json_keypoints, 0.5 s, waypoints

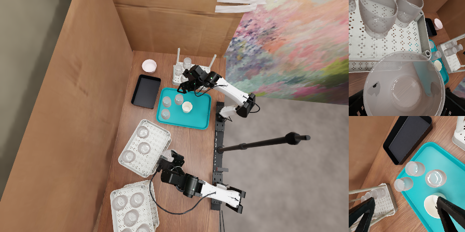R 309 -353 269, 64 6 -77, -61 -57 -55, 82. L 342 92 351, 41 -60 -68, -41 -79 45, 70. Camera 314 125 1310, 3 -27 -96, -99 -11 0
{"right": {"points": [232.5, -359.5, 360.7, 340.3, -323.9, 296.5, 277.7, -381.9, 240.5]}, "left": {"points": [293.1, 164.4, 433.4, 323.4, 56.2, 371.6, 360.6, 127.5, 330.8]}}

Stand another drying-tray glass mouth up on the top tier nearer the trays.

{"right": {"points": [272.9, -499.2, 318.8, 327.4, -473.6, 203.2, 256.9, -546.8, 198.5]}, "left": {"points": [282.4, 232.3, 443.6, 337.7, 145.1, 372.7, 378.7, 203.9, 368.7]}}
